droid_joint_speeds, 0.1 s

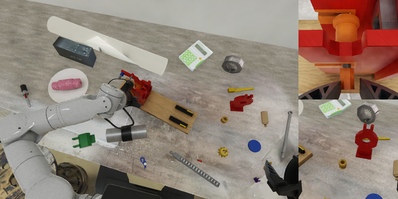R joints 7 49 21 -124 68 49 55, 261 -413 302, 76 31 -58, 38 -92 1, 89. L joints 22 -35 -20 -119 -137 42 72, 453 134 94, 47 -13 -87, -27 -96 0, 27. Camera 105 -29 965, 38 9 -92, 23 -97 0

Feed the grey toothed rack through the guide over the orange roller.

[0.00, 0.00, 0.00, 0.00, 0.00, 0.00, 0.00, 0.01, -0.22, 0.07, -0.04, -0.20, -0.28, 0.46, 0.02, 0.69]
